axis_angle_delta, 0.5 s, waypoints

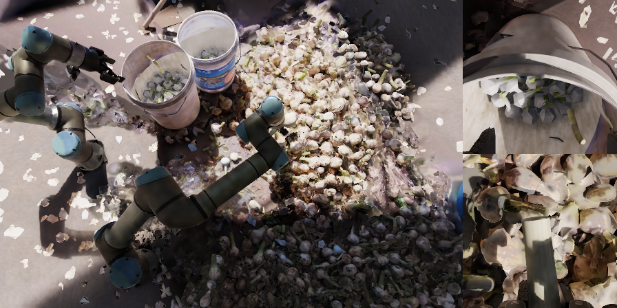R 861 -105 196, 26 -1 -96, -10 99 -4, 26. L 374 361 426, 48 -2 -88, 3 100 -1, 88. Camera 448 -375 1352, 14 23 -96, 86 -52 0

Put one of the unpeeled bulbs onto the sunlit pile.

right position: 1.5 0.6 -5.2; rotation: -0.06 0.11 0.99 4.1; gripper: 0.0
